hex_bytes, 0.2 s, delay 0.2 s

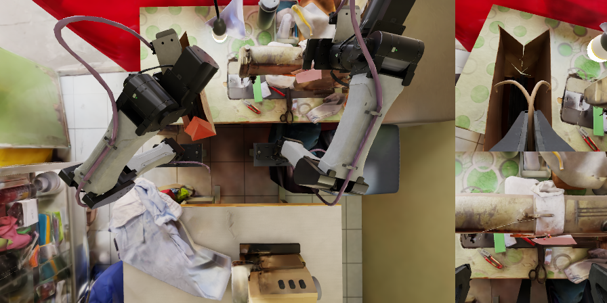R 263 517 266, -2 88 47, 100 2 1, 90. L -123 490 215, -14 72 67, 96 -6 27, 4. Camera 881, 0 100 -1, 100 0 0

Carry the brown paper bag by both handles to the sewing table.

80080080080080080000085F7AF8E98668317A6FFF
